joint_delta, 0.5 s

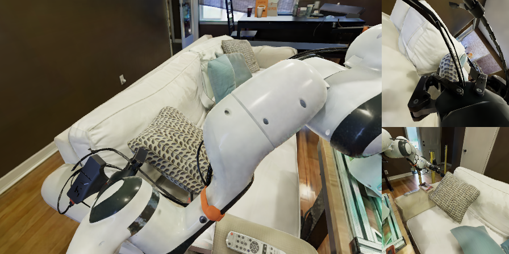R joints 43 77 -8 -49 -63 89 -104, 698 245 514, 42 -88 -24, -50 -44 75, 89. Camera 336 594 961, 34 -74 -58, -92 -39 -4

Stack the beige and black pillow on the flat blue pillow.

R467493480465491552511501
